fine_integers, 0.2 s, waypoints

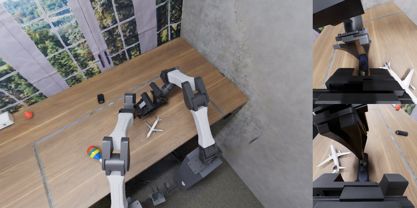R 421 -220 17, 1 76 -65, 100 -3 -2, 38. L 417 -131 40, 13 -75 -65, -97 4 -23, 7. Camera -48 97 991, 42 -28 -86, -56 -83 0
42059,-21957,1682,-17372,-16716,-7762,3756,41669,-13137,3965,16446,-18999,9926,720

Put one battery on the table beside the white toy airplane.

42323,-22284,1583,-17463,-16720,-7956,2751,41924,-12990,6084,16392,-18854,10254,0
